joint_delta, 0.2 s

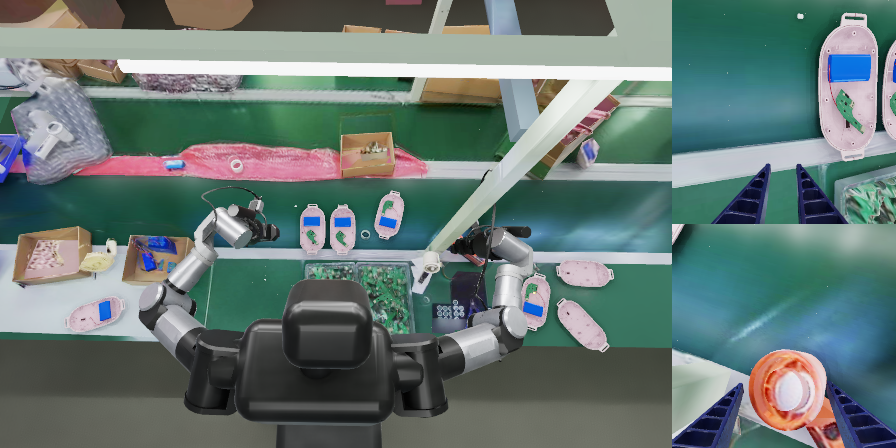R joints -28 -62 13 -54 -90 65 -133, 423 -483 52, 40 28 -87, 33 -93 -15, 72. L joints -37 52 -27 -102 64 78 50, 420 179 107, 26 -30 -92, -2 -95 31, 24. Camera 5 -35 1334, 36 0 -93, 1 -100 1

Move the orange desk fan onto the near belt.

R489508504515504498494460 L500500500500500500500501
